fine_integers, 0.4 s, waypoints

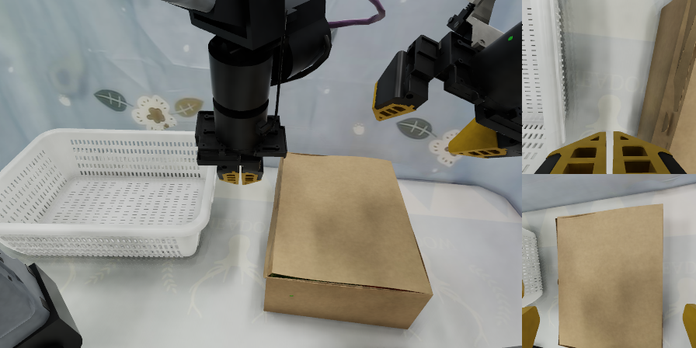R 235 -143 225, 42 30 -86, -2 -94 -34, 92. L 234 64 129, 21 5 -98, 13 -99 -2, 0. Camera -70 16 405, 75 5 -66, 9 -99 3
23527,-14329,22540,-27429,1310,-5952,9171,23353,6397,12937,-30855,-1927,-3282,0

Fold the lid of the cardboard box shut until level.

23519,-14325,22556,-27429,1310,-5952,9214,23537,5942,9713,-31087,-612,-3130,0
